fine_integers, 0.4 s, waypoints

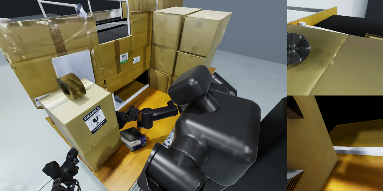R 571 64 160, 74 43 -52, -58 0 -82, 103. L 554 336 188, 78 -57 -25, -53 -82 24, 0. Camera -9 375 941, 46 -60 -65, -79 -61 0
57143,6439,15966,-16921,13282,-4396,10300,55398,33555,18761,20996,-4128,15012,0

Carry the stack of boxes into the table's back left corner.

55381,3813,17966,-16927,13196,-4405,10300,52951,36719,18761,20996,-4128,15012,0
